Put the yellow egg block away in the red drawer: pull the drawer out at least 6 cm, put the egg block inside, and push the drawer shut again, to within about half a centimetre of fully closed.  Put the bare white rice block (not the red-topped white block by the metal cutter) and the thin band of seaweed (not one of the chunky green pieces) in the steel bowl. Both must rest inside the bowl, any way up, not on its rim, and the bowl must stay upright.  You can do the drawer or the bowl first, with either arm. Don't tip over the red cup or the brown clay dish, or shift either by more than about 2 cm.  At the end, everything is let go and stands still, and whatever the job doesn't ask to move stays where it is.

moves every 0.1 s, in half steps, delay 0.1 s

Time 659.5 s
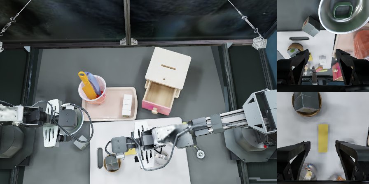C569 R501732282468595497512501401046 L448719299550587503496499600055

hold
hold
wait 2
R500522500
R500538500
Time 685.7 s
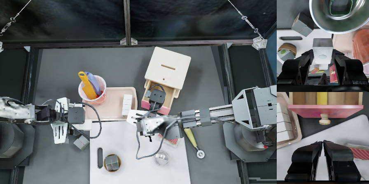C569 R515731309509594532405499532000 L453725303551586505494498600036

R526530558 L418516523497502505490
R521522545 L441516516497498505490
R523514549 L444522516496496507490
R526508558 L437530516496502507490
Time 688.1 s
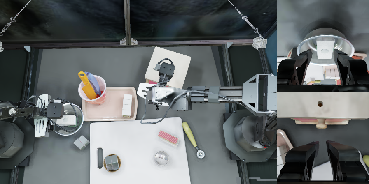C569 R524727332513594533405502533017 L432736310551586504494499600045

R489406481501502503523 L511412443500504507510
R489422483499500502513 L527424422501506506510
R493454488499500502507 L528452432502510504512
R494478494 L522472459504508505507
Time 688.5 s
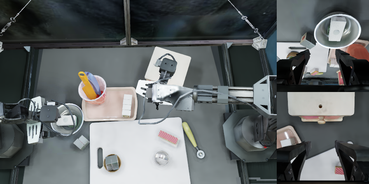C569 R523713328513594533406501534044 L434721300551586503493501600055

R495492497 L514488483502502504500
R493494496 L513492484
R493494496 L513494484
R493494496 L513494484
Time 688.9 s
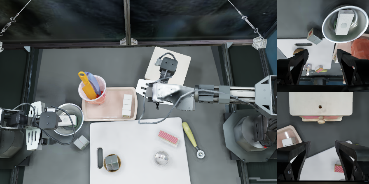C569 R523711328512594532406501534044 L436718296551586503494499600059

R494496498 L513492484
R494496498 L510496488501502506500
R494496498 L508500491501502506500
R494496498 L508504496501502506500
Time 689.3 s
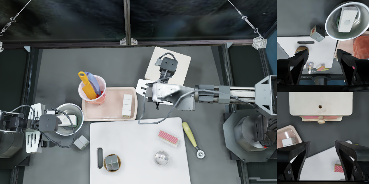C569 R523711328512594532406501534044 L437716294552586503495499600059

R494496498 L507506497
R494496498 L507506497
R494496498 L507506497
R495496497 L507506497
R497498498 L507506497
R495498497 L507506497
R497498498 L507506497
R497498498 L507506497
R497498498 L507506497
R497498498 L507506497
R497498498 L507506497
R497498498 L507506497
L507506497
L507506497
L507506497
L507506497
L507506497
L507506497
L507506497
L507506497
L507506497
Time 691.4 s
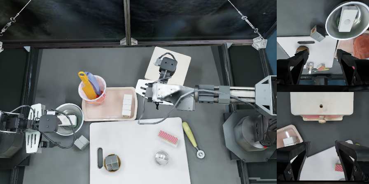C569 R523711328512594532406500534044 L437716294551586503495499600059

L507504497
L504500498
hold
hold
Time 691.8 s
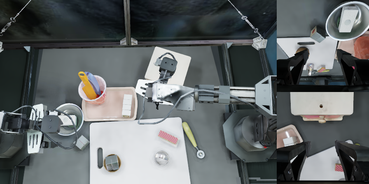C569 R523711328512594532406500534044 L437716294550587503496499600059

hold
hold
hold
hold
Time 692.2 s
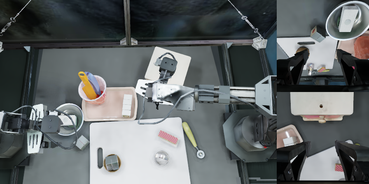C569 R523711328512594532406500534044 L438716294550587503496499600059

hold
hold
hold
hold
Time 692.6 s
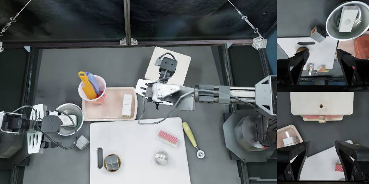C569 R523711328512594532406500534044 L437716294550587503496499600059

hold
hold
hold
hold
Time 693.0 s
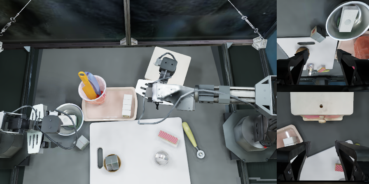C569 R523711328512594532406500534044 L437716294550587503496499600059

done
